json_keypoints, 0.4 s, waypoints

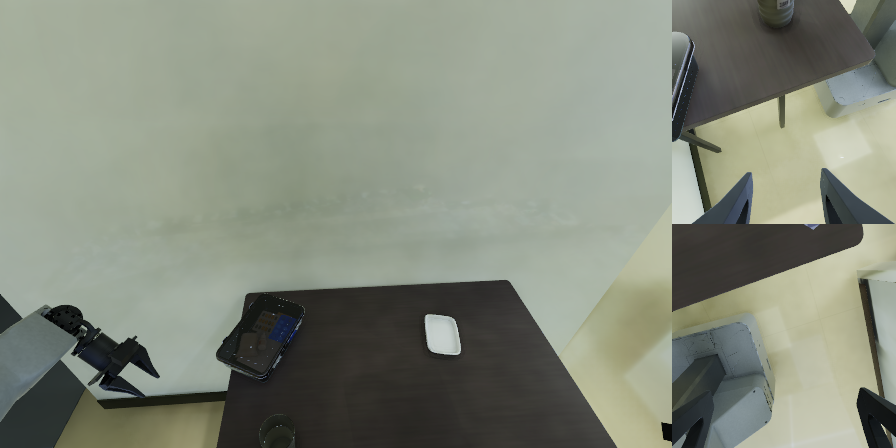R 279 -448 205, 9 -2 -100, -25 -97 0, 89. L 513 463 152, -22 -67 -71, -95 31 0, 42. Base. Head 0 38. Camera 154 59 858, 79 0 -61, 0 -100 0
{"right": {"points": [268.3, -445.6, 324.7, 292.4, -395.7, 205.2, 264.9, -500.9, 205.2]}, "left": {"points": [539.8, 543.5, 236.9, 483.6, 472.6, 152.3, 542.4, 453.3, 152.0]}, "base": [0.0, 0.0, 0.000], "head": [0.000, 0.658]}

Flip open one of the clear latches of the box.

{"right": {"points": [268.2, -445.5, 324.7, 292.4, -395.7, 205.1, 264.9, -500.9, 205.2]}, "left": {"points": [539.7, 543.6, 236.8, 483.6, 472.4, 152.3, 542.3, 453.3, 152.0]}, "base": [20.1, 0.0, -0.008]}
